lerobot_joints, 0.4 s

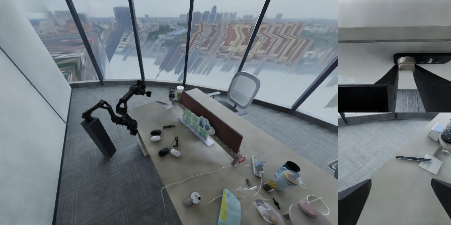R joints -1 71 74 -45 0 1, 355 -312 285, 75 0 -66, -2 -100 -1, 86. L joints -72 148 61 41 -23 -21, 210 -119 -144, 57 -49 -66, -66 -75 -2, 18. Camera -640 -915 991, 72 23 -66, 31 -95 0
{"right_j1.pos": -0.8, "right_j2.pos": 70.9, "right_j3.pos": 74.2, "right_j4.pos": -44.7, "right_j5.pos": -0.4, "right_j6.pos": 0.8, "right_grip.pos": 100, "left_j1.pos": -71.8, "left_j2.pos": 148.1, "left_j3.pos": 60.7, "left_j4.pos": 41.5, "left_j5.pos": -22.9, "left_j6.pos": -20.7, "left_grip.pos": 21}

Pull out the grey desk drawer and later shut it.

{"right_j1.pos": -0.8, "right_j2.pos": 70.9, "right_j3.pos": 74.2, "right_j4.pos": -44.7, "right_j5.pos": -0.4, "right_j6.pos": 0.8, "right_grip.pos": 100, "left_j1.pos": -72.5, "left_j2.pos": 147.3, "left_j3.pos": 58.9, "left_j4.pos": 41.6, "left_j5.pos": -23.1, "left_j6.pos": -21.6, "left_grip.pos": 15}
